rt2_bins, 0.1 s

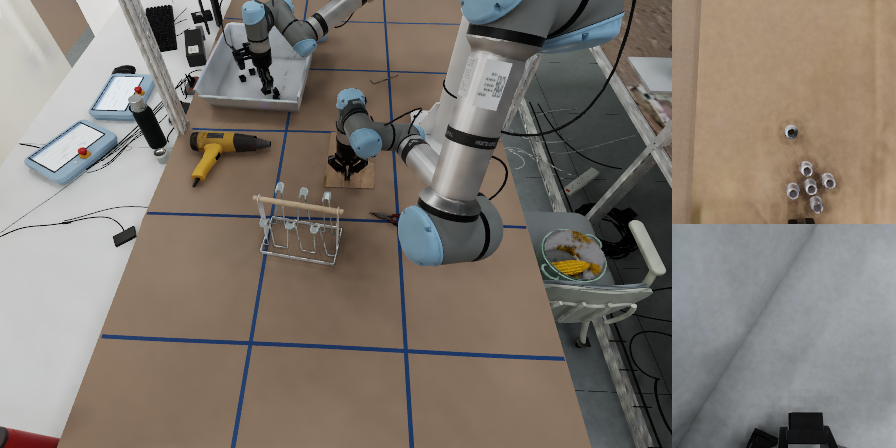R 693 -203 40, 0 0 -100, 47 -88 0, 26. L 367 233 22, 1 0 -100, -100 1 -1, 8. Camera 377 1111 1000, 2 -57 -82, -100 -3 0

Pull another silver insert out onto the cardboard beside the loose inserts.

0 128 128 128 128 128 128 242 128 128 128 128 128 128 248
